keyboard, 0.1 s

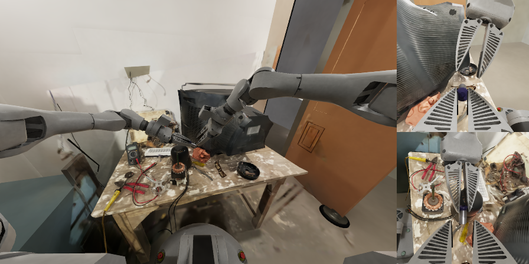R 5 330 543, -51 81 30, 7 -30 95, 42. L -49 356 555, 87 48 10, 9 3 -100, 19. Base. Camera 589, 0 45 89, 100 -1 0

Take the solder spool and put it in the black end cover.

R> a2 f3 w4 L> w1 k2 q1 x4
